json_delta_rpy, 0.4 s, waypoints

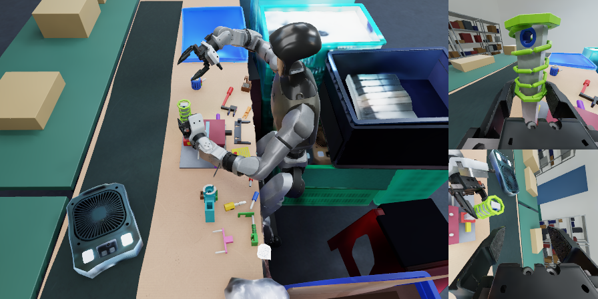R 345 -104 312, 74 53 -41, 54 -12 83, 68. L 364 -39 152, 46 -89 0, -89 -46 -4, 46. Camera 260 737 948, -3 -61 -79, -100 5 0

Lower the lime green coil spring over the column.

{"right": {"position": {"x": 0.0, "y": 0.0, "z": 0.3}, "rotation": {"roll": 0.2, "pitch": 0.7, "yaw": 0.0}, "grip": 0.84}, "left": {"position": {"x": -0.4, "y": -0.5, "z": -11.6}, "rotation": {"roll": 0.1, "pitch": -0.1, "yaw": -0.3}, "grip": 0.00}}
